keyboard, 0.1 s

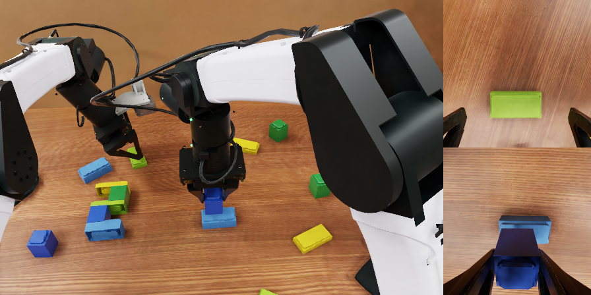R -30 471 402, -2 100 3, 100 2 8, 30. L -209 492 576, 38 91 15, 41 -2 -91, 93. Camera 543, -2 66 75, 100 3 0

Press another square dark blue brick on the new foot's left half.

R> x11
